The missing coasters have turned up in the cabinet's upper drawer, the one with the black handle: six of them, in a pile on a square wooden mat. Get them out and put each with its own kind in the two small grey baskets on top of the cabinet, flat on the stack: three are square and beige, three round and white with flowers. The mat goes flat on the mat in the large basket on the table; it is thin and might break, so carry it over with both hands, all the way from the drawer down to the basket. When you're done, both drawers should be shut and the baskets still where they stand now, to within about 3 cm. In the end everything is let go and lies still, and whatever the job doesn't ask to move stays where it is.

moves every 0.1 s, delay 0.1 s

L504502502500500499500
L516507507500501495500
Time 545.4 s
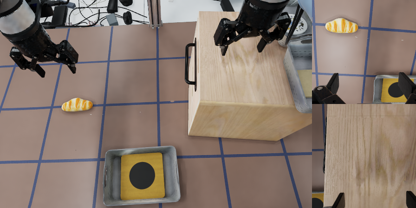C565 R552607339503600501600497505089 L427620335503600494600498509088

L534514515501501489500
L555522524501502481500
L577528531502503474500
L596531537502504467500
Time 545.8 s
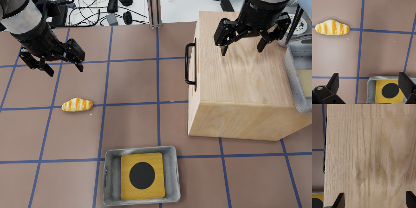C565 R552607339503600501600497505089 L434622338511599494599490509088

L611531540502505462500
L622528540502505458500
L596520530501504467500
L598515528501504465500
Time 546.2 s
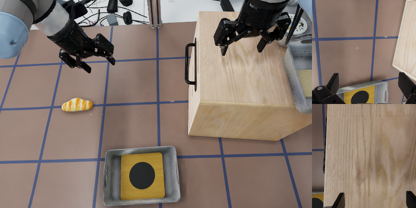C565 R552607339503600501600497505089 L459630347539592495592461505088

L598510526501504464500
L602505525501504461500
L602501522500504459500
L594496519500503461500
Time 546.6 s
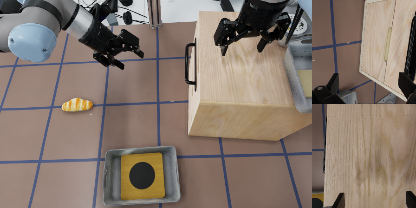C565 R552607339503600501600497505089 L482633354564576494577436501088

L581494514499503464500
L564493511499502470500
L546494507499502478500
L529496504500501486500
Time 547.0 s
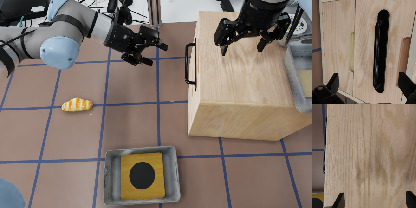C565 R552607339503600501600497505089 L504631358585551492552414500088

L517498502500501492500
L509499501500500496500
L504500500
L502500500
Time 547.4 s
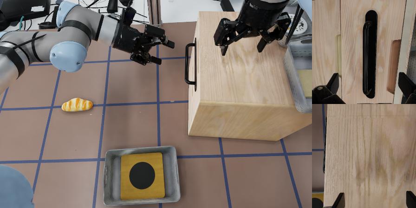C565 R552607339503600501600497505089 L508630358588546492546411500088

hold
hold
hold
hold
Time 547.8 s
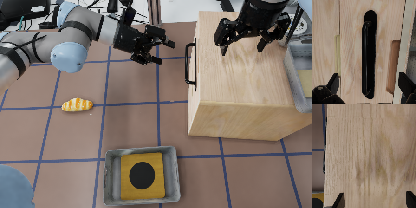C565 R552607339503600501600497505089 L508630358589545492546411500088

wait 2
L509506500
L529517499
L548528497
L554531495
L544524495
L529516496
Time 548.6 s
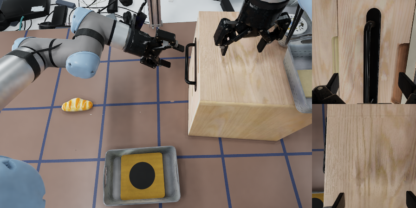C565 R552607339503600501600497505089 L517636358589545492546411500088

L516509497
L508505499
L503502499
L501501500
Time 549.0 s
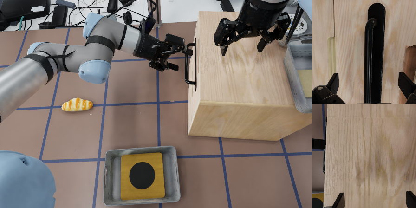C565 R552607339503600501600497505089 L523639357589545492545411500088

hold
hold
hold
L500500500500500500460
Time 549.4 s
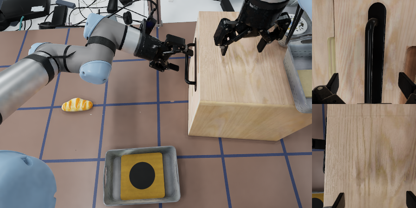C565 R552607339503600501600497505089 L523639357589545492546411500088

L500500500500500500460
L500500500500500500460
hold
L500500500500500500460
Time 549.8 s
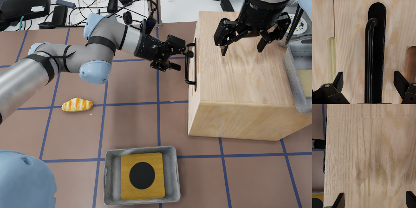C565 R552607339503600501600497505089 L523639357589545492546411500069

L500500500500500500460
L500500500500500500460
L500500500500500500460
L500500500500500500460
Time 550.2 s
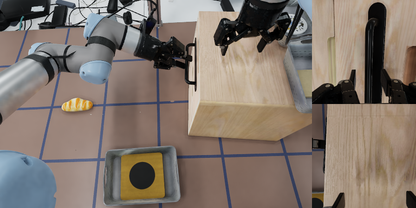C565 R552607339503600501600497505089 L523639357589545492546411500034

L500500500500500500472
L500500500500500500487
L500500500500500500488
L500500500500500500488
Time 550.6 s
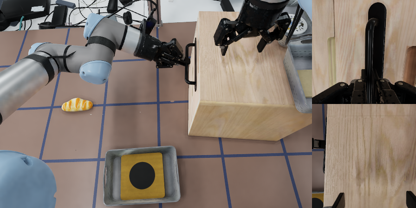C565 R552607339503600501600497505089 L523639357589545492546411500012

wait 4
L494500501
L488500501
L482500501
L477500502
L475500502
L474500502
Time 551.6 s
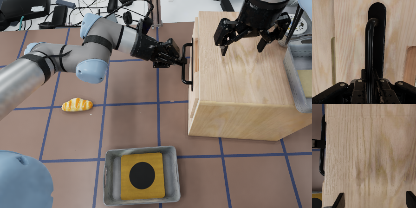C565 R552607339503600501600497505089 L520639357589545491545411500012

L474500502
L476500502
L476500502
L476500502
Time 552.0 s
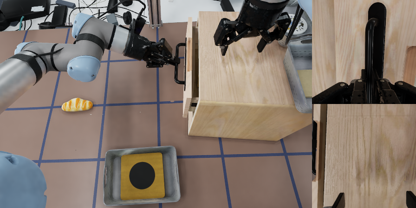C565 R552607339503600501600497505089 L514639358589545491545411500012

L475500502
L475500502
L474500502
L474500502
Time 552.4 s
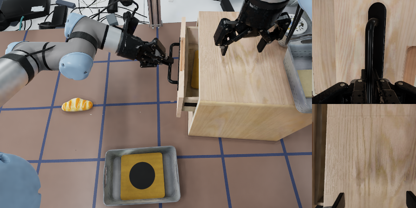C565 R552607339503600501600497505089 L508639358589545491545411500012

L474500502
L476500502
L476500502
L475500502
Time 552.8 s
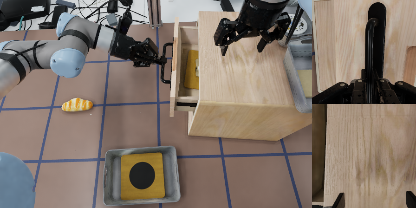C565 R552607339503600501600497505089 L503639359589545491545411500012

L475500502
L474500502
L474500502
L474500502
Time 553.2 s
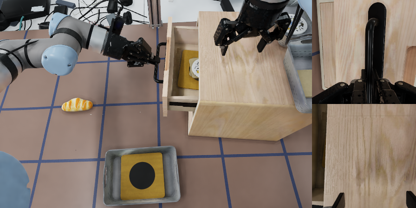C565 R552607339503600501600497505089 L496639359589545492545411500012

L474500502
L476499502
L476499502
L476500502
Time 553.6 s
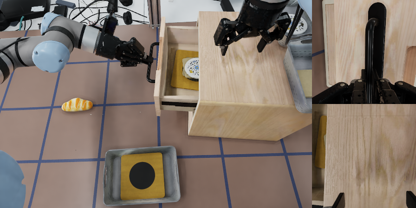C565 R552607339503600501600497505089 L491639360589545492545411500012

L475500502
L474500502
L474499502
L473499502
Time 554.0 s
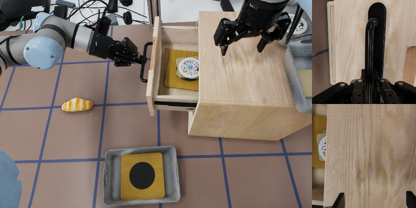C565 R552607339503600501600497505089 L486639360589545492545411500012

L474499502
L476499501
L478499501
L479499501
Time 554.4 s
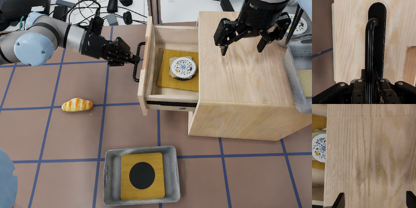C565 R552607339503600501600497505089 L480639360589545492545411500012

L481500501
L482500501
L484499501
L485499501
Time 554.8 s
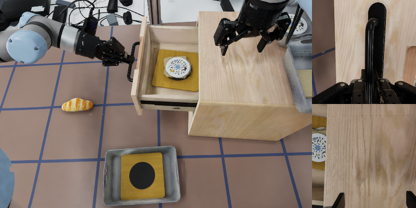C565 R552607339503600501600497505089 L475639361589545492545411500012

L487499501
L488499501
L489499501
L490499501
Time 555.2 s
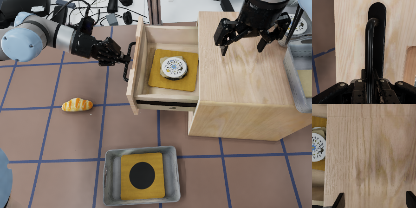C565 R552607339503600501600497505089 L472639361589545492545411500012

L491499501
L492499501
L493499501
L494499500
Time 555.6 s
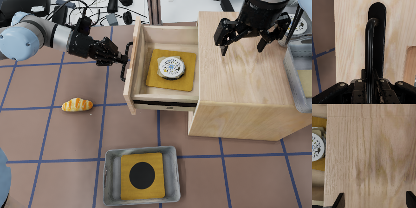C565 R552607339503600501600497505089 L470639361589545492545411500012

L494499500
L494499500
L495499500
L495499501
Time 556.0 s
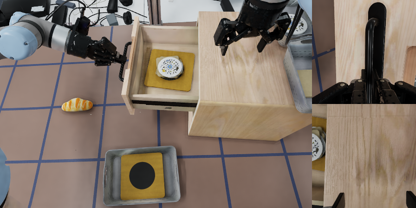C565 R552607339503600501600497505089 L469639361589545492545411500012

L495499501
L495499501
L495499501
L495499501
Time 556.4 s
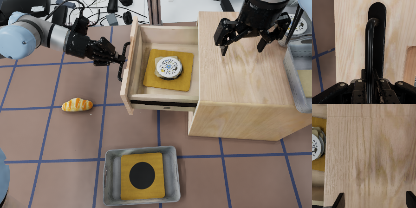C565 R552607339503600501600497505089 L468639361589545491546411500012

L495499501
L495499501
L496499501
L496499501
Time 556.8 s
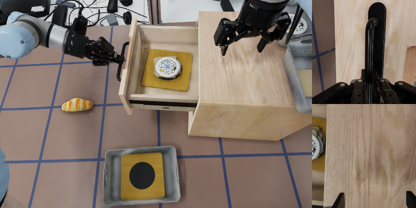C565 R552607339503600501600497505089 L467639361589545491546411500012

L497499501
L498499501
hold
hold
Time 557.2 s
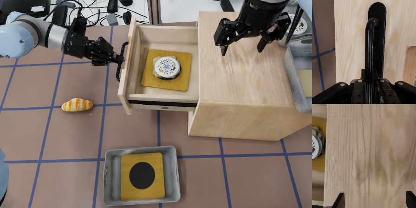C565 R552607339503600501600497505089 L466639361589545491546411500012

hold
R498500501500502500500 L499499500500500500540
R495500502500505500500 L499499500500500500540
R491501503500509500500 L494496501500500500540
R487501505500513500500 L489493501500500500540
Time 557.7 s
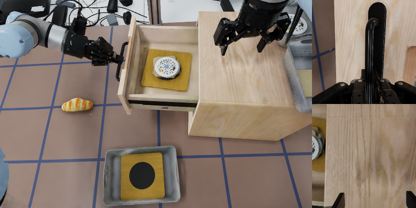C565 R551607339503600501600497502089 L466639361589545491545411500019

R487501505500513500500 L487491502500500500540
R485501506500516500500 L485488502502502501540
R484501506500517500500 L485485502503503502538
R482501507500519500500 L485483501504505503537
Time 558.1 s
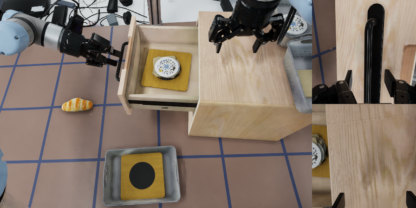C565 R548607341503600501600497492089 L464637361589545491546411500054

R480502507500521501500 L487483500507509505531
R479502508500522501500 L490483500509513507519
R480502507500521501500 L493485500509514507505
R479502508500522501500 L495486499510516508500
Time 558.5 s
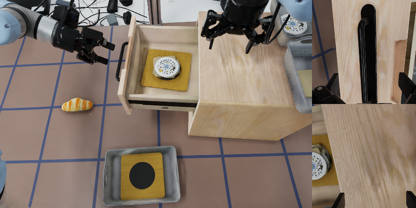C565 R544608342502600501597498475089 L460633362586549488549413493088

R479502508500522500500 L497485499511517509500
R480501507500521500500 L498486499511516509500
R479501508500521500500 L498485498511517509500
R479501508500522500500 L498484498512517509500
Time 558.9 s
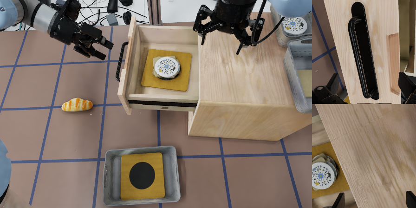C565 R539608344502600500591498458089 L459630361580556481553418479088

R480502507500521500500 L498485498511516509500
R479502508500521500500 L498484499511517509500
R479502508500522500500 L498484499512517509500
R480502507500521500500 L498485499511516509500
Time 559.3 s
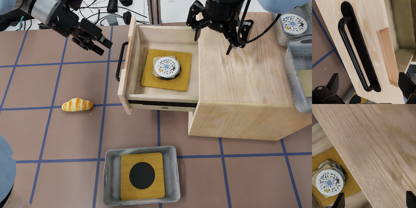C565 R534608346502600500581498441089 L459626361572565476555425462088

R479502508500522501500 L497485499511517509500
R479502508500522501500 L497484499512517509500
R480502507500521501500 L497485499511516509500
R479502508500521501500 L497484499511517509500
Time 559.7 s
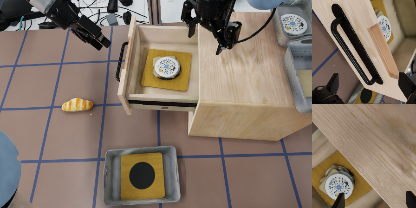C565 R529609348502600500569499427089 L458622360563573473554434448088

R478502508500522500500 L498484499512518509500
R480501507500520500500 L498485499511517509500
R479502507500522500500 L498484499512518509500
R479502508500523500500 L497483499512518510500
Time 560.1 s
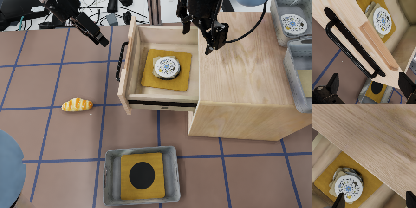C565 R524609350501600500557499418089 L457619360555579472550442436088

R481502507500521500500 L498485500511516509500
R480503507500523500500 L497483500512518510500
R480504507500525501500 L497481499513519510500
R484504506500520501500 L498484500511516508500
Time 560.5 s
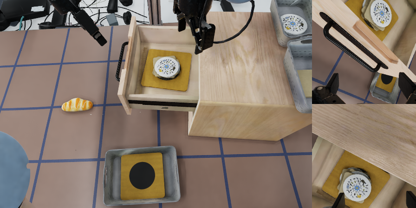C565 R519610352501600500538499408089 L456615360543586472544454423088

R484505506500522501500 L498482499512518509500
R484506506500524501500 L497480499513519510500
R483507506500527500500 L497478499515521512500
R482508506500529500500 L496476499516523513500
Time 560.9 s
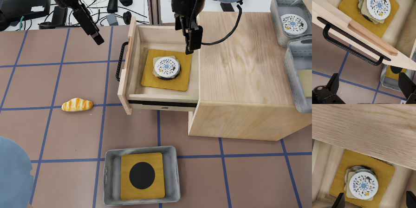C565 R516611353500600499523499403089 L456612360533591475536463414088

R482510506500525500500 L497478500515521511500
R482513506501520500500 L497480500513518510500
R482515507501515500500 L498482500511516508500
R482516507501512500500 L498484500510514507500
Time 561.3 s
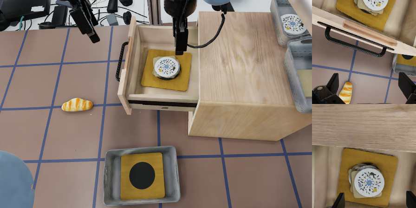C565 R512613354500600500502500400089 L455607360520596481523477405088

R485515505500509500500 L499487500508511506500
R487517504500506500500 L499489500507509505500
R489519503500503500500 L500491500506508504500
R491521503 L500492499505507504500
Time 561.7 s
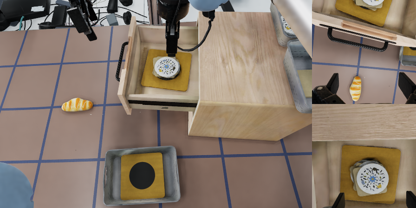C565 R508616355500600500493500400089 L454604360514598486514484402088

R491523503 L500492499505507504500
R492524502 L499492499505507504500
R492524502 L499492499504506503500
R492523502 L499493499504506503500
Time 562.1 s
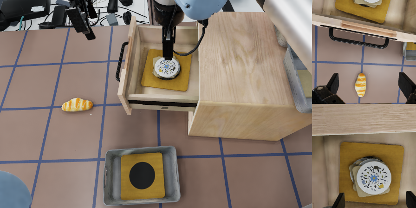C565 R506621356500600500493500400089 L454603360510599489509489401088

R493521502 L500493500504506503500
R494517501 L500494500503505502500
R495516501 L500495500503504502500
R496515500 L500495499503504502500
